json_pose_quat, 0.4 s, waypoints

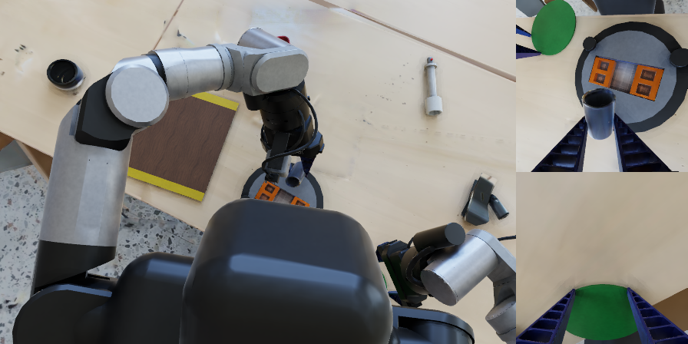R 112 -273 14, -6 11 -99, -87 -49 0, 70. L 297 -57 93, -50 -26 -82, 6 94 -34, 33. Camera 92 -1 983, 21 3 -98, 14 -99 0
{"right": {"position": [0.112, -0.273, 0.014], "rotation": [0.031, -0.863, 0.502, 0.054], "gripper": 0.070}, "left": {"position": [0.297, -0.057, 0.093], "rotation": [0.252, -0.073, -0.952, 0.157], "gripper": 0.033}}

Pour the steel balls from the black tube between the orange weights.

{"left": {"position": [0.298, -0.057, 0.086], "rotation": [0.254, -0.075, -0.951, 0.157], "gripper": 0.000}}
